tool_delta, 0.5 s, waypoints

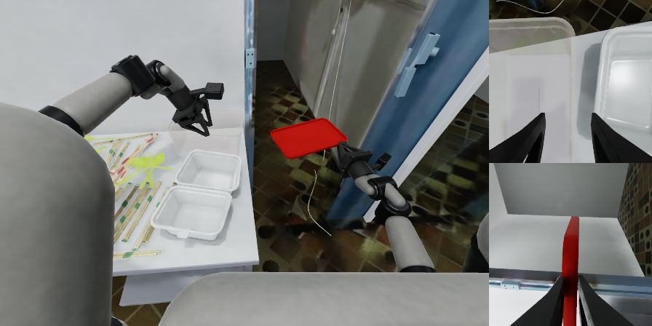R 310 475 535, -22 -7 97, 0 100 7, 12. L -110 378 506, 47 88 2, -11 8 -99, 39. Base. Camera 510, -1 72 70, 100 1 0

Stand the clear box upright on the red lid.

R500500500500500500488 L483501514500499499501
